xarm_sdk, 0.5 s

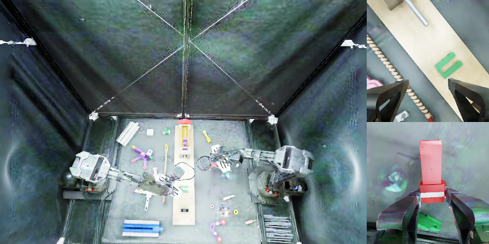R 116 -207 74, 2 -4 -100, 93 36 0, 31. L -20 51 75, 25 -25 -94, -61 -79 4, 60. Camera -208 17 1216, 45 -1 -89, 2 -100 2
right.set_servo_cartesian([115.9, -206.6, 73.8, 179.9, 2.7, 111.3])
right.set_gripper_position(440)
left.set_servo_cartesian([-20.1, 51.1, 75.0, 177.3, -20.4, -37.0])
left.set_gripper_position(850)

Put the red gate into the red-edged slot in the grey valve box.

right.set_servo_cartesian([82.0, -199.3, 63.4, 180.1, 2.4, 102.9])
right.set_gripper_position(0)
left.set_servo_cartesian([-20.1, 50.9, 75.2, 177.3, -20.5, -37.1])
